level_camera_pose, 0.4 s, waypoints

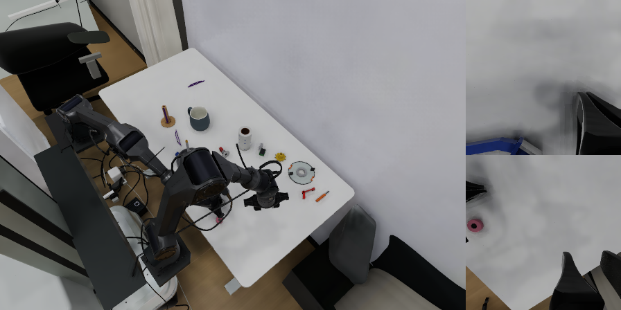R 118 948 411, 11 99 13, 99 -12 12, 35. L -37 1077 476, 50 83 23, 49 -6 -87, 1. Camera 1095, 0 84 55, 100 0 0
R529737353511599513599488512035 L491769369550583523549494413001

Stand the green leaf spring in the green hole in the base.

R529737353511599513599488512036 L492763370551583523549494413000
